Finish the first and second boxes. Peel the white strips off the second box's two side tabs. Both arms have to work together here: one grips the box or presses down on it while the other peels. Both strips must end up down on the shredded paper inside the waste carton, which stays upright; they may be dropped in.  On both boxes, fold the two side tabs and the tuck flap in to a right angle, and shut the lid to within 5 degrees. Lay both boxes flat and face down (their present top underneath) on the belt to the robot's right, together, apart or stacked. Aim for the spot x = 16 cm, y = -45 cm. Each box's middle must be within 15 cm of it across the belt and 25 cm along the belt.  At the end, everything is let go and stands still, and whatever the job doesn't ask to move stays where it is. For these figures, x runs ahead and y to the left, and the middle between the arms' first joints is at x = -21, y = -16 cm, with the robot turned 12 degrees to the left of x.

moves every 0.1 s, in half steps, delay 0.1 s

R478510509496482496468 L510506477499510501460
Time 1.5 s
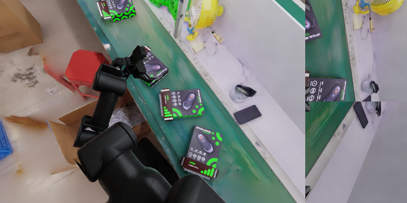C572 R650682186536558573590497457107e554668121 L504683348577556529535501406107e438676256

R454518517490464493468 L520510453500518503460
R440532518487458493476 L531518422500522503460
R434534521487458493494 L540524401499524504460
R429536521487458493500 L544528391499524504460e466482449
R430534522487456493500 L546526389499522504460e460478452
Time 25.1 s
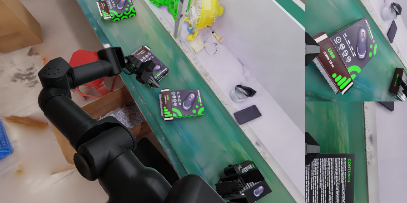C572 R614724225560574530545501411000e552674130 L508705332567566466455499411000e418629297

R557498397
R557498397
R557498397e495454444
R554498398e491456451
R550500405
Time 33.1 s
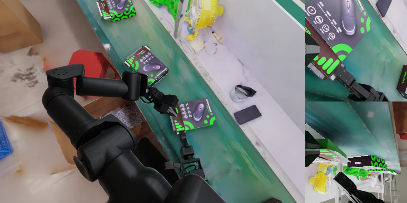C572 R542720270484524596497403523004e566675139 L531709291563569464451499413000e420633297

R549502447507496501497 L521508468500502500500
R538500462506496500497 L520516470
R527502474506496500497 L522518471
R515500487 L512512481
R508500497 L505502494
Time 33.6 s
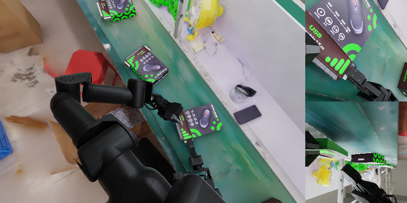C572 R550720260480517596497402517004e573670132 L536713284562569463450499414000e422641295

R504498501
R506498500
R504498501
R504498501
R504498501
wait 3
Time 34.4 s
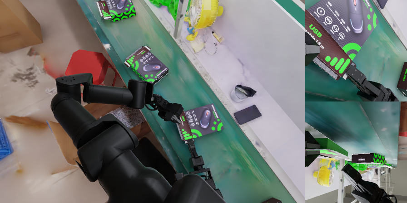C572 R551720260480517596496402517004e573670131 L536713284562569463450499414000e423642295

hold
L488514492501490501500
L478530482501480501500
L479536478499490501500
L490532488
L496530499
L500526500
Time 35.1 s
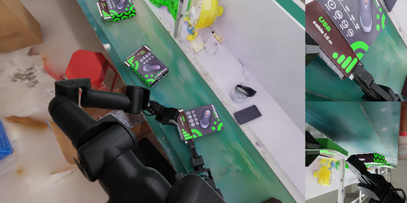C572 R551720260480517596496402517004e573670132 L533719282565570469457500410000e420644291

L500522500
L500520500
L503516500
L504512501
L507508501
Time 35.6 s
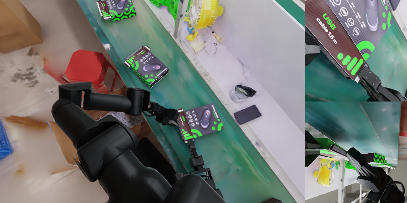C572 R551720260480517596496402517004e573670132 L534724282565570469457500410000e422647290

L509506503
L504502501
hold
R494502495500490500517 L493494499
R493502490500480500517 L484490496
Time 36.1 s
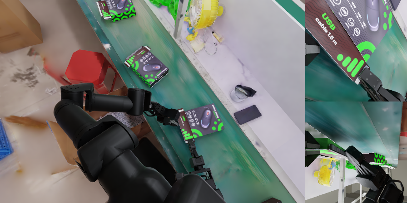C572 R551720260479517596496401517006e574669131 L535725282565570469457500410000e422648289

R503500473500486500512 L484470496
R516496460 L487454496
R520482472490502499500 L497452506494486500519
R527468495483506498500 L505460513490472502519e482494484
R552460532486508495500 L508472521489470503515e486512474
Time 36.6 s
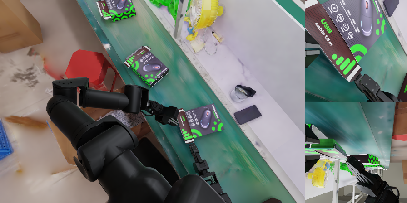C572 R554717255474521594495402521019e579665129 L533717283567569472464497407010e419642291

R569466558484508496500 L512476528487470502500
R579470576486508495480 L514484535489468500500
R576476579487506496481 L515486536489468500500
R578490581486508495491 L514490538487468502500
R581496583484508493500 L517490540489468500500
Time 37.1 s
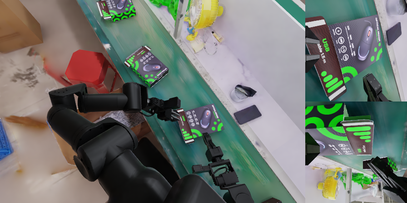C572 R571711270481536591494407536000e585666138 L536713291571568485493485401019e418648284

R571504577484508496500 L517494540489468500500
R568510571486508495500 L516498542489468500500
R547522549484508496500 L516498545489468500500
R531528534483508495500 L514498543489468500500
R513522515489504498500 L509496528494480500500e519532477
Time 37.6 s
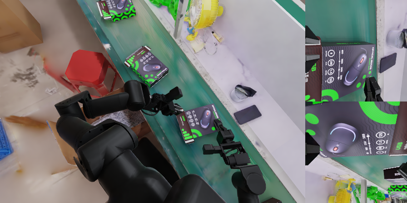C572 R587713287489550586494413550000e589668155 L540713301573569499522475406019e422657278

R503508506 L505496510e508514488
R500506497 L501496501
R497506497
R499506499
R499506499
R499504499
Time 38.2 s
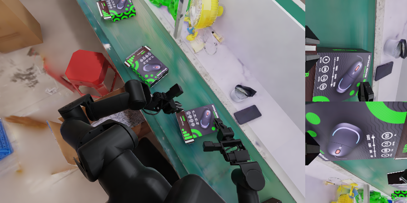C572 R588715288491553585494415552000e589669158 L540712303573569502528474408019e424661275

hold
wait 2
R503510497500502500500 L501514499
R506520497500506500500 L506526497500504500500
R503522497 L504532493
R499518499 L503528494
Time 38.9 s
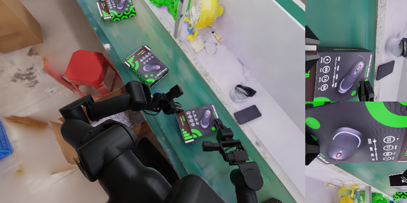C572 R589717288492553585495415552000e588669158 L541715303573568501526474407019e424661275

R503512500 L501522496
R503510500 L501516496
R501510499 L501510499
R501512499 L501508496
R501512496 L501506499500500500494
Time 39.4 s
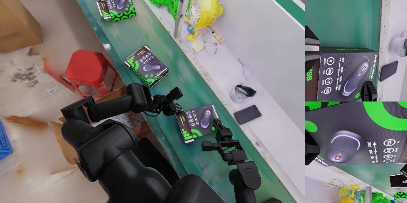C572 R589719288492552585495414552000e587670158 L541719302573569501526474407019e425662275

R501512496 L500506500500500500494
R501512496 L499504501500500500491
R501512496 L500504500500500500494
R501512496
R500512494
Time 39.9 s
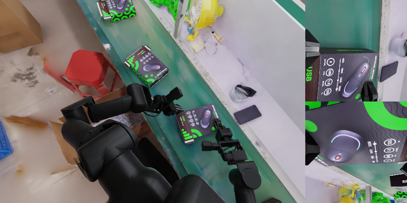C572 R589719289492552585495414551000e587670158 L541719302573568502526474407009e425662275

R500512494 L494502497
R500512494 L490502496
R500512494 L487500496
R500512494 L484494499
R500512494 L487486502
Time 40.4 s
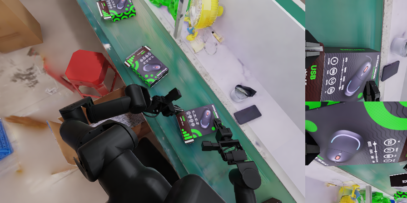C572 R589719289492552585495414551000e587670158 L539720301573568501526474407008e424661274

R500512494 L492482506
R500512494 L510480504504500501500
R500512494 L525480499510498504500
R500512494 L542480493511500502500
R500512494 L545486490511502500500
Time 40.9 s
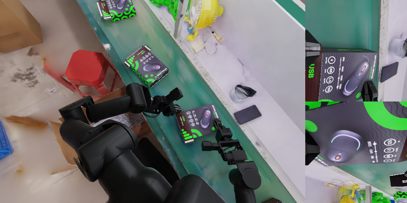C572 R589719289492552585495414551000e587670158 L541716301571570505528478406008e425661275

R500512494 L545492493511502500500
R500512494 L544498491510500501500e541532497
R500512494 L535504494510500501500e535526494
R500512494 L527508495510500501500
R500512494 L511508500506500503519
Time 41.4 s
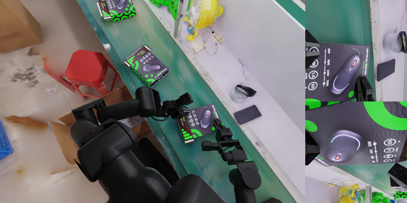C572 R589719289492552585495414551000e587670158 L550716299570570511527487405008e432667275

R500512494 L506502500501500501519
R500512494 L486498501500500500513
R500512494 L470498494
R500512494 L472504495
R500512494 L481512496
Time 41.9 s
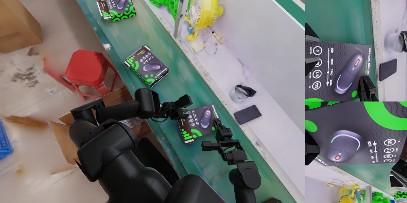C572 R589719289492552585495414551000e587670158 L548717298570571511527488404026e431667274

R500512494 L492512500
R500512494 L496514502
R500512494 L499508501501500501487
R500512494 L496504502501500501487
R500512494 L499502501501500501485
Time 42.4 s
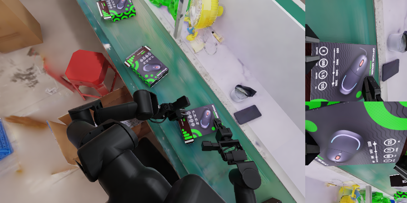C572 R589719289492552585495414551000e587670158 L547719297570571511527489404019e429666273

R500512494 L499500501500500500492
R500512494
R500512494
R500512494
R500512494
R500512494
R500512494
R500512494 L497480500
R500512494 L496462499
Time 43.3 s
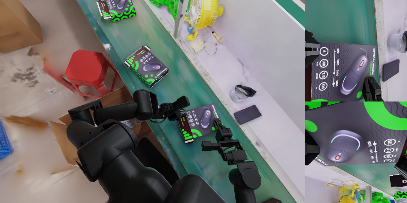C572 R589719289492552585495414551000e587670158 L546719297570571511527488404006e429666274

R500512494 L499470501
R500512494 L501490501
R500512494
R500512494
R500512494
R500512494
R500512494
R500512494
R500512494 L478498512504494501514
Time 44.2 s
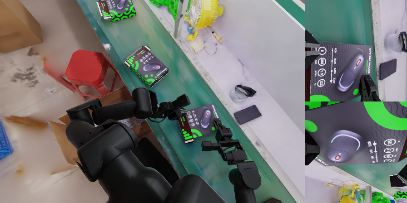C572 R589719289492552585495414551000e587670158 L546715298570571511527489404006e428665273

R500512494 L456500524509488503514
R500512494 L439520531510486504509
R500512494 L433538531509486505500
R500512494 L450548519507486507500
R500512494 L473548508509486505500
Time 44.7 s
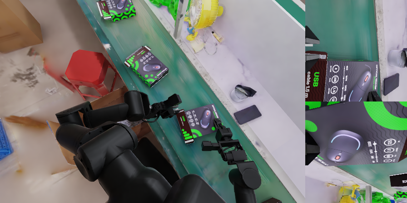C572 R589719289492552585495414551000e587670158 L535718304567571524537497407018e421661269

R500512494 L491530497503494503500
R500512494 L497514494
R500512494 L499504501
R500512494
R500512494
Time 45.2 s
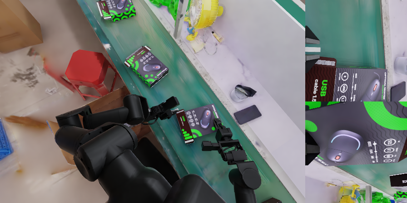C572 R589719289492552585495414551000e587670158 L533723305564571529541500409018e420662266

R500512494
R500512494
R500512494
R500512494
R500512494 L500516500500502500500
R500512494 L501530501500504500500
R500512494 L503536503
R500512494 L507532504
R500512494 L510524504
R500512494 L513520504
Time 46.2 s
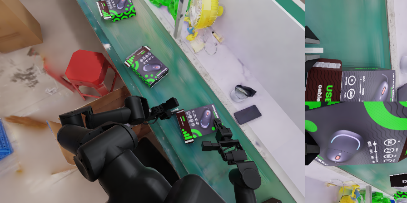C572 R589719289492552585495414551000e587670158 L534730305564571528539500408018e422663267

R500512494 L511514502
R500512494 L508510500
R500512494 L504506498499500499495
R500512494 L499504499500500500495
R500512494 L496504499499500501491
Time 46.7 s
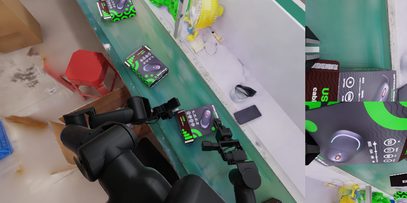C572 R589719289492552585495414551000e587670158 L536732306565570527539500408016e424665267

R500512494 L496504499499500501493
R500512494 L496504499
R500512494 L496504499
R500512494 L496504499
R500512494 L496504502
R500512494 L496504502
R500512494 L496504499
R500512494 L496504499
R500512494 L496504502
R500512494 L496504499
R500512494 L496504499
R500512494 L497504500
R500512494 L497504500
R500512494 L496504499
R500512494 L496504499
R500512494 L496498502
R500512494 L496494502
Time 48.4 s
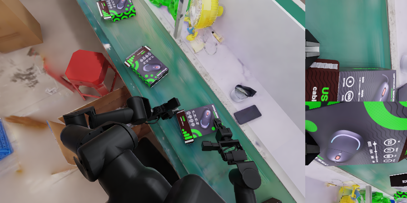C572 R589719289492552585495414551000e587670158 L536732306565571527539499408009e424664267

R500512494 L496482502
R500512494 L499472501
R500512494 L503458503
R500512494 L506452500501504499500
R500512494 L511448500503506497500
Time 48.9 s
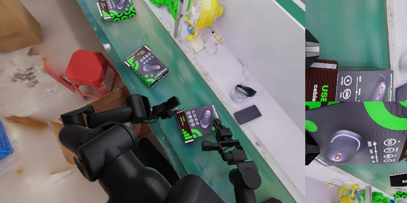C572 R589719289492552585495414551000e587670158 L535727306564572526539499408009e423663268

R500512494 L515446498503506497500
R500512494 L521448492
R500512494 L528448493500504497500
R500512494 L538454489501506496500
R500512494 L543460489501504496500
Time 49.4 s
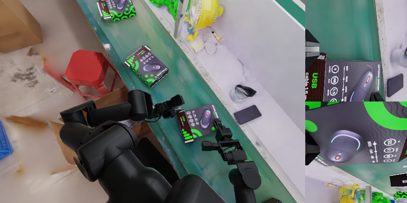C572 R589719289492552585495414551000e587670158 L538717304565572524535500406009e424663271

R500512494 L547476478500506497500e538530500
R500512494 L552484480501506496500
R500512494 L550498476500506494500
R500512494 L545510481
R500512494 L529516486499504499500
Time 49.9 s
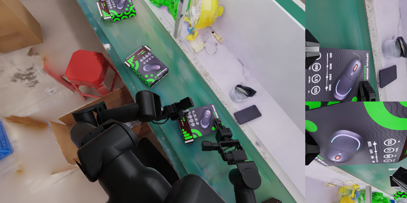C572 R589719289492552585495414551000e587670158 L549715299567571522531500405009e432669272

R500512494 L518516492499506499500
R500512494 L510508498501504499517
R500512494 L506500500501502499517
R500512494 L490496493499500499512
R500512494 L473494488
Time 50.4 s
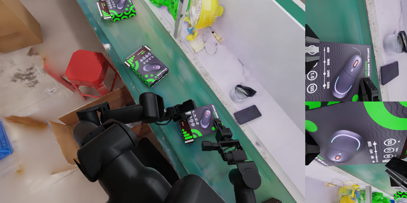C572 R589719289492552585495414551000e587670158 L551718298567571520529500404024e434669273

R500512494 L476500491
R500512494 L486508495
R500512494 L494508497
R500512494 L499510499
R500512494 L501504499501502499488
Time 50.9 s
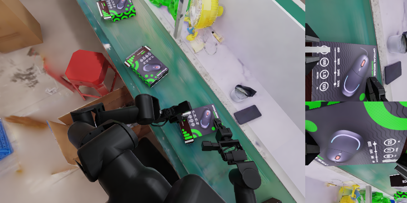C572 R589719289492552585495414551000e587670158 L547719297567571520529499404025e430667271

R500512494 L503498497501502499488
R500512494 L501496499500500500486
R500512494 L503496500500500500492
R500512494 L506494500
R500512494 L506492500
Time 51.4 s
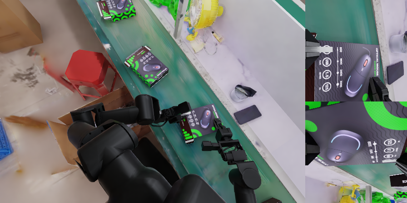C572 R589719289492552585495414551000e587670158 L546720297567572520528500404010e430667271

R500512494 L504494498
R500512494 L503496500
R500512494
R500512494 L500496500
R500512494 L499478499
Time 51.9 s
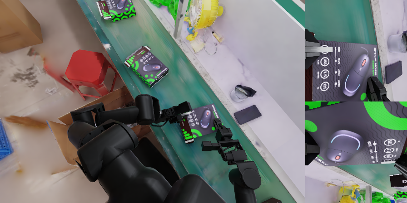C572 R589719289492552585495414551000e587670158 L547720296567571520528500404010e430667272

R500512494 L496462499
R500512494 L497472503
R500512494 L499492501
R500512494
R500512494
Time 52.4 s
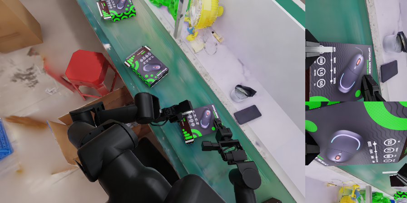C572 R589719289492552585495414551000e587670158 L547714296568571520528500404010e429666272

R500512494
R500512494
R500512494
R500512494
R500512494
R500512494 L486488517
R500512494 L471476534
R500512494 L443472561501500499500
R500512494 L422472572
R500512494 L402482576503500500500
R500512494 L396486570
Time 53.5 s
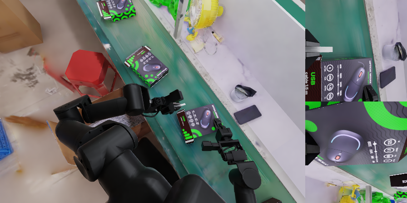C572 R589719289492552585495414551000e587670158 L535708307569570518527498404010e419657273

R500512494 L385500562
R500512494 L382502557503500503500e447446448
R500512494 L377508547e455456437
R500512494 L376512543
R500512494 L372516531
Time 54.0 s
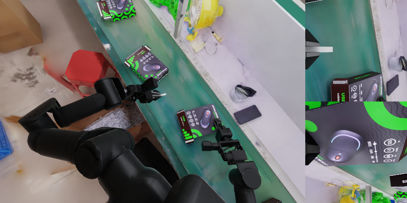C572 R589719289492552585495414551000e587670158 L507707320570569517525499403010e404642262

R500512494 L372518523500500503500
R500512494 L372522509
R500512494 L373524502e491482437
R500512494 L375530488500498500500e495490435
R500512494 L379530480
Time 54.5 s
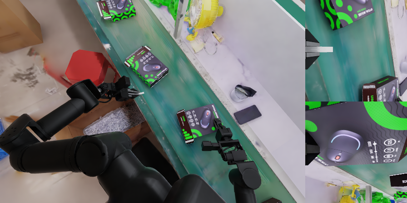C572 R589719289492552585495414551000e587670158 L477711322571569517524499403010e399634247

R500512494 L391530473
R500512494 L408526469500500503500
R500512494 L434520474
R500512494 L451516479e505508477
R500512494 L476510488500500500521e505510486
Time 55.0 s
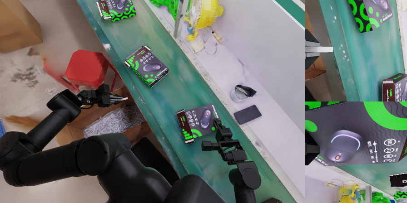C572 R589719289492552585495414551000e587670158 L454717315571569517523500403010e399632238

R500512494 L492502500501500499521
R500512494 L500500503500502500515
R500512494
R500512494
R500512494
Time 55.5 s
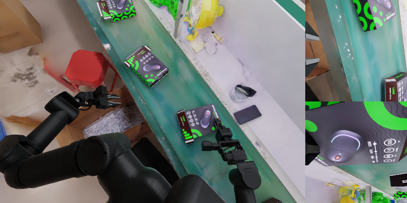C572 R589719289492552585495414551000e587670158 L452718315571569517523499403030e400633236

R500512494
R500512494
R500512494
R500512494
R500512494
R500512494
R500512494
R500512494
R500512494
R500512494 L523490499501498499500
R500512494 L545480498503498497500
R500512494 L579468489503500494500
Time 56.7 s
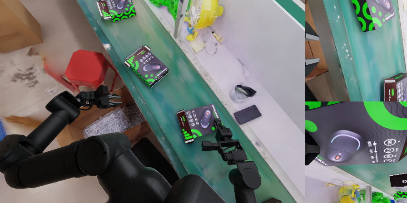C572 R589719289492552585495414551000e587670158 L455717315571568517524500403030e400633236

R500512494 L598464482501498496500
R500512494 L613466466501500496500
R500512494 L616470458503500494500
R500512494 L614478448e512520478
R500512494 L614480445503500494500e515530481
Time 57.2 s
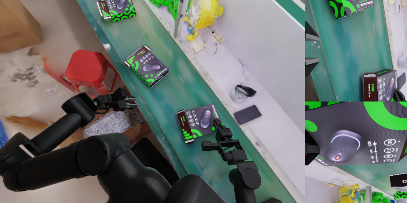C572 R589719289492552585495414551000e587670158 L480710309572566520526502403030e400633234

R500512494 L617482442503498491500
R500512494 L614488436501500493500
R500512494 L612490432500500494489
R500512494 L611492428500500494489
R500512494 L609496424501500493493
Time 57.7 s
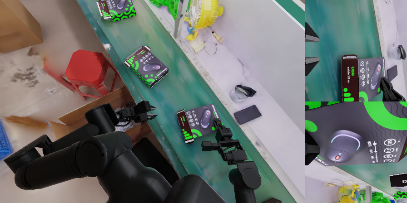C572 R589719289492552585495414551000e587670158 L507708295573564524528504404024e404642232

R500512494 L608498423501500493500
R500512494 L606502418500500492500
R500512494 L605504417500502492500e551566493
R500512494 L600514413500500494500e557564485
R500512494 L597518413
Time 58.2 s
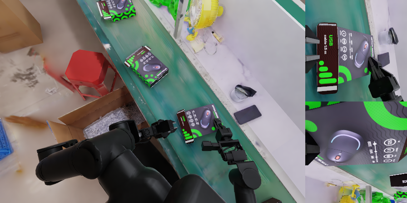C572 R589719289492552585495414551000e587670158 L532710277575560527530506405020e414656233

R500512494 L582520418498500493500
R500512494 L570520428498500493500
R500512494 L545526443498500496500
R500512494 L532520459501500496500
R500512494 L515512478e507508510
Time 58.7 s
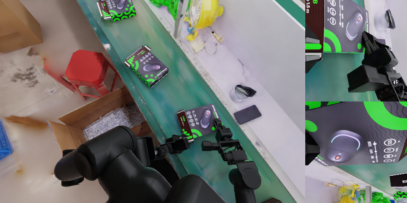C572 R589719289492552585495414551000e587670158 L549716260577557528531505405020e425666229

R500512494 L507502490e502504513
R500512494
R500512494
R500512494
R500512494
R500512494
R500512494
R500512494 L504508507490508493500
R500512494 L508518512480518487500
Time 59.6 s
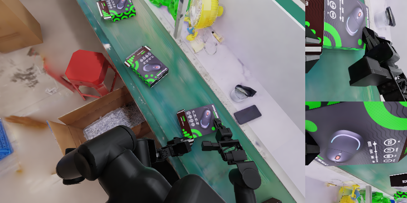C572 R589719289492552585495414551000e587670158 L551717258578556526530503405020e426667231

R500512494 L505524524491510495500
R500512494 L509522519
R500512494 L514514505
R500512494 L511512502e508510518
R500512494 L507508501e504506520
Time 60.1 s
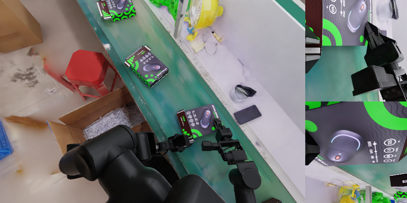C572 R589719289492552585495414551000e587670158 L553721260582555518524496403020e427669235

R500512494 L504506501
R500512494 L503504500
R500512494
R500512494
R500512494
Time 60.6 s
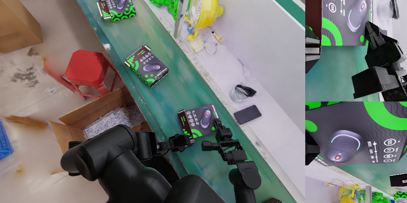C572 R589719289492552585495414551000e587670158 L554723261582555518524496403020e427670237

R500512494
R500512494
R500512494
R500512494
R500512494 L501500499499500499493
R500512494 L501500499500500500493
R500512494 L501500499500500500490
R500512494 L501498499500500500494
R500512494
